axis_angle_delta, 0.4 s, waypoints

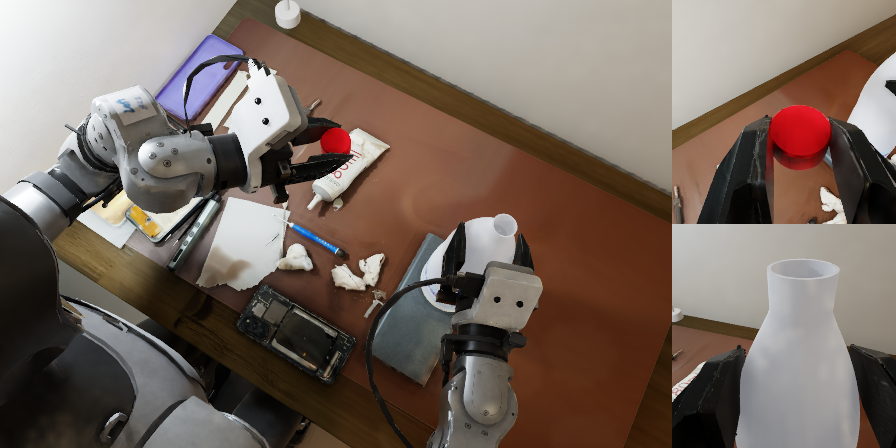R 307 -278 229, 95 26 -14, 26 -96 -1, 57. L 304 -95 291, 70 -63 -35, -67 -74 0, 29. Camera 88 -199 755, 29 14 -95, 45 -89 1

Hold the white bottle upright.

right position: 2.5 8.7 0.7; rotation: 0.03 -0.08 1.00 26.7; gripper: 1.6
left position: 0.1 0.2 0.0; rotation: -0.27 0.10 -0.96 0.1; gripper: 0.0
